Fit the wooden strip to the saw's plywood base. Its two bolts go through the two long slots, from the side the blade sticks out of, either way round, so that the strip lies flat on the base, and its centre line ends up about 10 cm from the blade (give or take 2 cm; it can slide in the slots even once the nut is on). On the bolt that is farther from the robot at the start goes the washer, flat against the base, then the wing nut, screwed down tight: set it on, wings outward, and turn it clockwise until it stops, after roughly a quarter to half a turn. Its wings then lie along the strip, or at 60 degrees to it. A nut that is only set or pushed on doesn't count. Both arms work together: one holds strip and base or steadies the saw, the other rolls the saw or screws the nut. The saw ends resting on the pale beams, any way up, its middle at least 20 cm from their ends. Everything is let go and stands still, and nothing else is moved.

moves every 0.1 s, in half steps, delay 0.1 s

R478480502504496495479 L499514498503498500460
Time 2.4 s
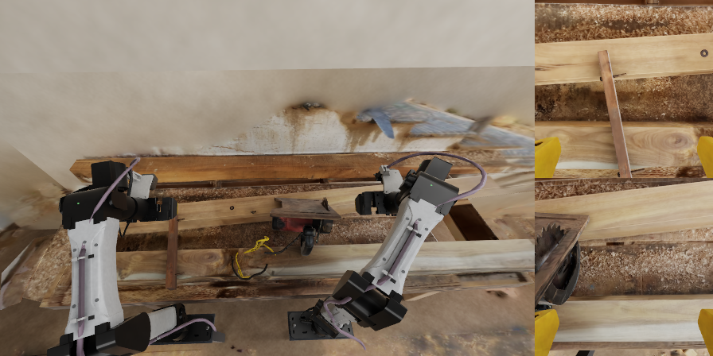C551 R586645333500586550600499503094 L418646332499589546600499505094

R456460501509490488479 L496530498504496502460
R443446501512488486491 L495530496507496502479
R436428496519488483500 L494524492511494504500
R434416496523490480500 L493522491512492503500
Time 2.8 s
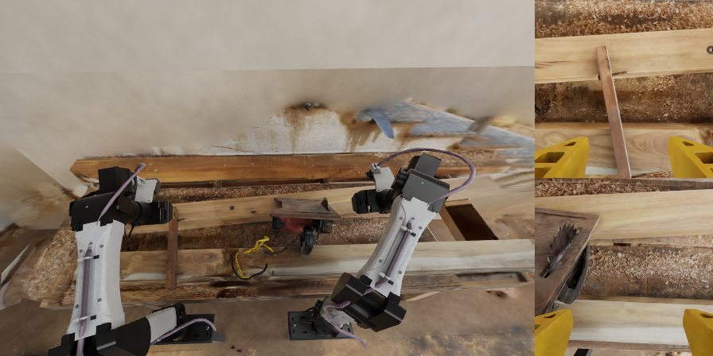C551 R580643334499587550599496510074 L418652332499589546600499505053

R439414496524490479500 L491522489511490504500
R440414494524492479500 L491526492510490503500
R438418492523492480500 L488528494511490504500
R441422490521492481500 L489526493510490503500
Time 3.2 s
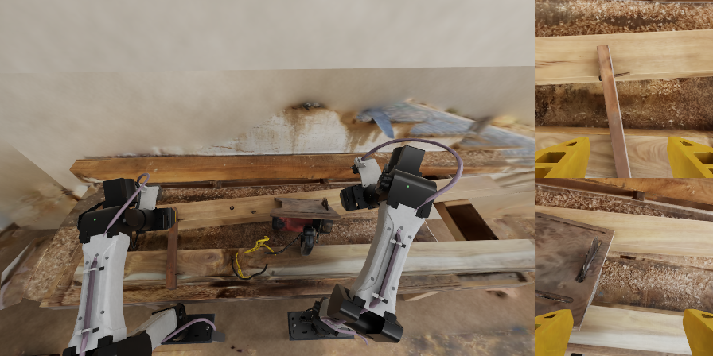C551 R569634335502582557597485518074 L418658331496586550600500507052

R442422487523492480500 L488526491510490503500
R439422486524492479500 L487526493511490504500
R443424486525494480500 L487526493510490503500
R445424482525494480500 L487528493510488503500
